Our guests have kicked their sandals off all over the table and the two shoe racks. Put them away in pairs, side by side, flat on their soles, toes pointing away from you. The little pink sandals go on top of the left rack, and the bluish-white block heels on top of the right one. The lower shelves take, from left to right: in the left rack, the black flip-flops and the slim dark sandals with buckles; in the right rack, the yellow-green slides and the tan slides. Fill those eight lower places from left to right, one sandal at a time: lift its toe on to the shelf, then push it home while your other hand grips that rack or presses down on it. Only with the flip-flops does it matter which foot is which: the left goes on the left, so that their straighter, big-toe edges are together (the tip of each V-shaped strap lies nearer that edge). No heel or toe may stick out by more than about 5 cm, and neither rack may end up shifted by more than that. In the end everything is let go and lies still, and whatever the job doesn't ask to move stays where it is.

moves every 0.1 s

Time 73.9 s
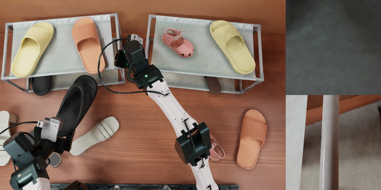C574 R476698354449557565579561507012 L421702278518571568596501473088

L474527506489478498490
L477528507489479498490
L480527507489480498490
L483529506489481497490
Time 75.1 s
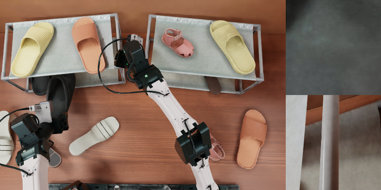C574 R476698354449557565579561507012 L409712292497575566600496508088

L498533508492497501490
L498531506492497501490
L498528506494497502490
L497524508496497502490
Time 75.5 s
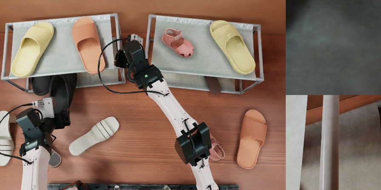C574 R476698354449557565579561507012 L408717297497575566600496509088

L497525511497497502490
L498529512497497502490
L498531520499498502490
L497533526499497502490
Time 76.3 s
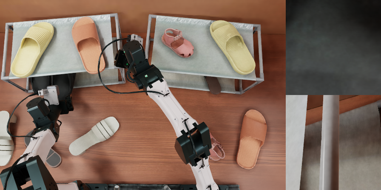C574 R476698354449557565578562507012 L406727317496563578600497508088

L497520520503496502490
L498518517501497501490
L498514518502497502490
L497513518502497502490
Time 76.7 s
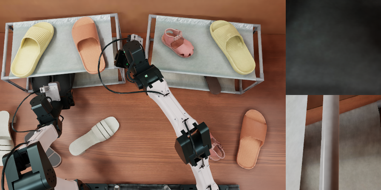C574 R476698354449557565578562507012 L405730323495557582600497508088

L499514514501497502490
L499514511500497501490
L499512511499497501490
L499511509499497502490
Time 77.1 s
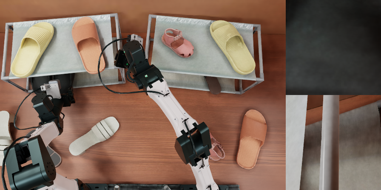C574 R476698354449557565578562507012 L405731326495555584600496508088

L499511510499497502490
L499513509499497502490
L498514508499497502490
L499513505498497502490
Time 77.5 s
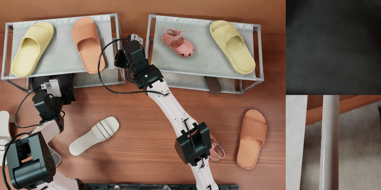C574 R476698354449557565578562507012 L405732329495553585600496508088

L500512503497497502490
L500510503497497502490
L499510502497497502490
L499511502497497502490
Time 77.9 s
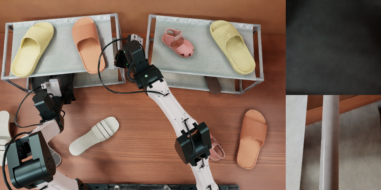C574 R476698354449557565578562507012 L405732329495553585600496508088

L499512501497497502490
L499510500497497501490
L498506500499497501490
L497501501
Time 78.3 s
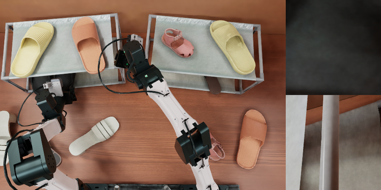C574 R476698354449557565578562507012 L405734329493554584599498510088

hold
hold
hold
L500500500500500500514
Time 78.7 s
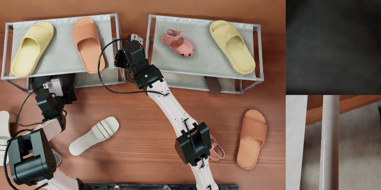C574 R476698354449557565578562507012 L405734329493554584599498510088

L500500500500500500507
L500501500500500500505
L501503498
L502504497
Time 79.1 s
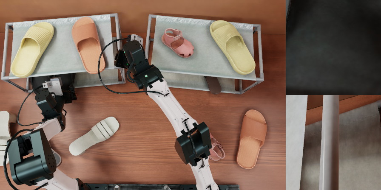C574 R476698354449557565578562507012 L405733330492553584599498510093

L502504497
L502502490
L503500483
L505494470
L505481462
L503470462
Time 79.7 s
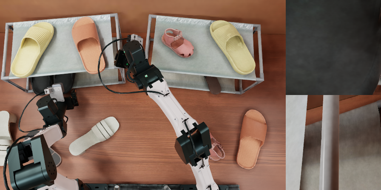C574 R476698354449557565578562507012 L407733322493556583599497511093

L500470460499497499500
L500475457494494497500
L499475457493492496500
L495480471497493498500
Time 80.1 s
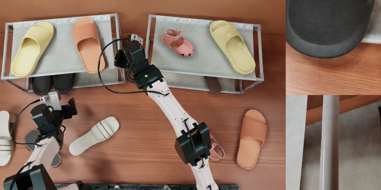C574 R476698354449557565578562507012 L409725309492562578599494515093

L493484473498492499500
L495491468494491497500
L496488459492489496487
L494482458494487496487
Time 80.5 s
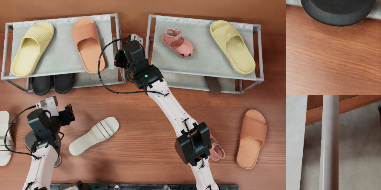C574 R476698354449557565578562507012 L409722299489570571597492523083

L493481456494486496493
L493488469496489498500
L493487470496489498500
L495488464494489497500
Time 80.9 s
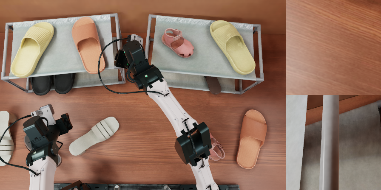C574 R476698354449557565578562507012 L409719287486577562594490533080

L493480460494487497500
L491478476499490500500
L491477477500490500500
L494480469496489499500
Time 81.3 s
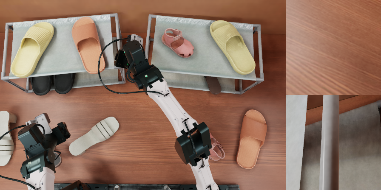C574 R476698354449557565578562507012 L409715276484583553590490543080

L494478462495487498500
L492479477499490501500
L492480476499490501500
L496481468495489499500
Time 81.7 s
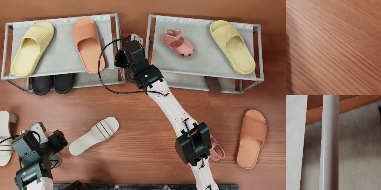C574 R476698354449557565578562507012 L409711265482588544585491553080

L496479461494487498500
L494481475498490501500
L494483475498490501500
L497485472496490500500
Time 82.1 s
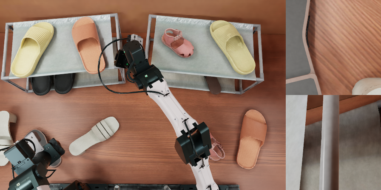C574 R476698354449557565578562507012 L409707255480591536578493562080

L497484471496490500500
L496484476497492501500
L496487480498493501500
L497489483498495501500
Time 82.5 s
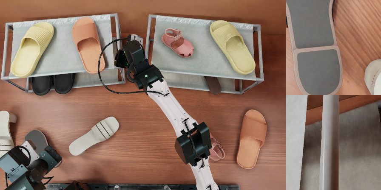C574 R476698354449557565578562507012 L408703247479594529572494569080

L498490485498496502500
L499491487499497502500
L499492488499497502500
L498493488499497502500
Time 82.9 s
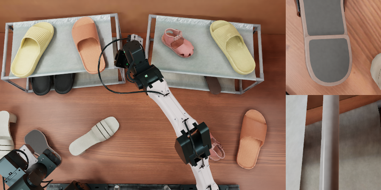C574 R476698354449557565578562507012 L409702244479594526569496572080

L498493488499498502500
L499493488499498502500
L499494492
L499494495
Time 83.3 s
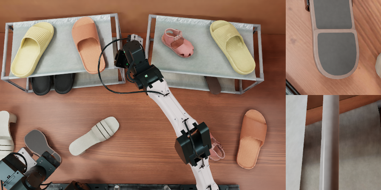C574 R476698354449557565578562507012 L409701242478594525568496573080

L499495496
L499496496
L499496496
L499496496
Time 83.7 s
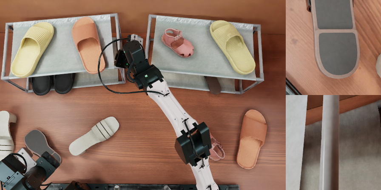C574 R476698354449557565578562507012 L408700241477594525568497574080

L499497497
L499498498
hold
hold
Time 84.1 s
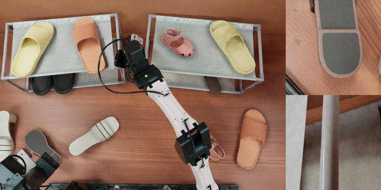C574 R476698354449557565578562507012 L408699241476594525568497574080

hold
hold
L500509502499500501500
L500518505499501502500
L500527506498501503500
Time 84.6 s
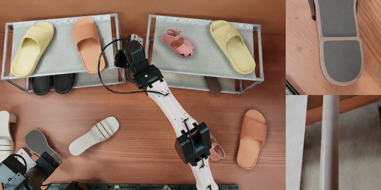C574 R476698354449557565578562507012 L407701242473593526569499573080

L503534504497501501500
L502535503497500502500
L502535503497500502500
L502535503497500502500
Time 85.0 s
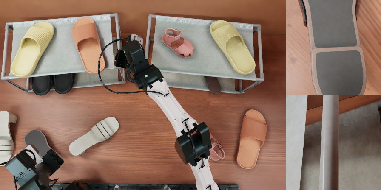C574 R476698354449557565578562507012 L407710245470592526570503571080

L501534502497500502500
L501534501497500502500
L501533501496500503500
L501531500496500502500
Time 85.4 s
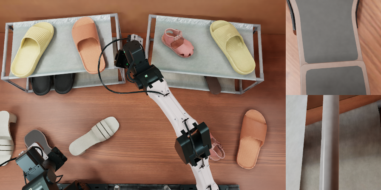C574 R476698354449557565578562507012 L405718247465590527571507570080

L501529498496500502500
L501526497496500501500
L503524497496500500500
L503521497497500500500
